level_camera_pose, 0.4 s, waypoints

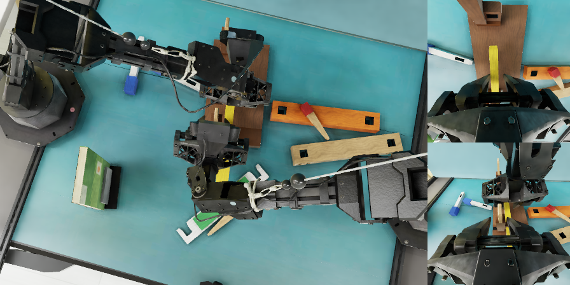R 1 871 256, 8 50 86, 99 3 -11, 41. L 46 919 332, 4 98 22, 99 -1 -12, 33. Camera 979, 0 97 23, 100 0 0
R500718314508550586599503489041 L512730333504598522599499488033

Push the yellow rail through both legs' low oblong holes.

R501720314509550586599501489042 L510731334502598522599501488033
